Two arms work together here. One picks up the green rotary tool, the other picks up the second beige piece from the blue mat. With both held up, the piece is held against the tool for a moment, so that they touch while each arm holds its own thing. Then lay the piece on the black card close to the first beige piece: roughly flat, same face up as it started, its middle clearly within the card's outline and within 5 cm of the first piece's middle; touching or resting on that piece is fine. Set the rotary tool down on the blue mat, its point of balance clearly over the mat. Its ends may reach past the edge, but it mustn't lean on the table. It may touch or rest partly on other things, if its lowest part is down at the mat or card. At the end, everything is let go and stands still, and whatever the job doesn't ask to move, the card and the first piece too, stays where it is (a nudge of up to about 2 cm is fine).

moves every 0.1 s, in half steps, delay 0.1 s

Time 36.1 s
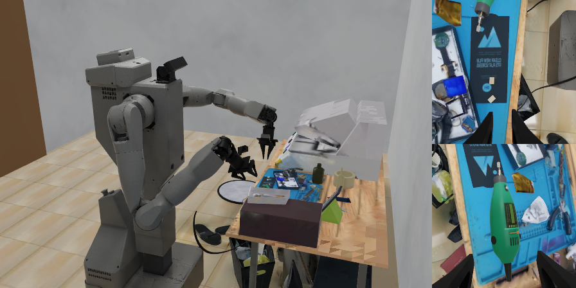C519 R540688672558577526578457454061e429718642 L562689729488589456404500526018e509645843 E500557

hold
hold
hold
hold
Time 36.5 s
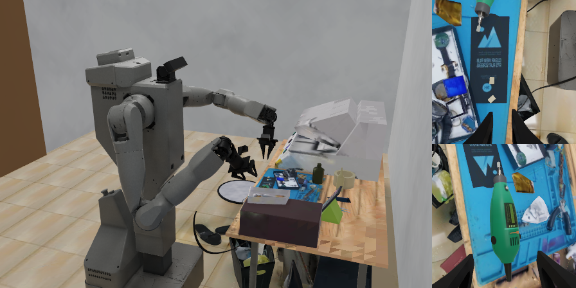C519 R540688672558577526578457454061e429718642 L562689729488589456404500526018e509645843 E500557

hold
hold
hold
hold
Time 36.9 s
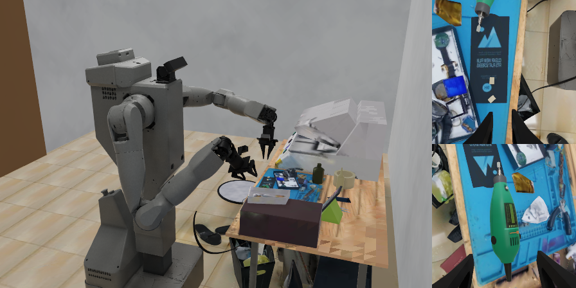C519 R540688672558577526578457454061e429718642 L562689729488589456404500526018e509645843 E500557

done
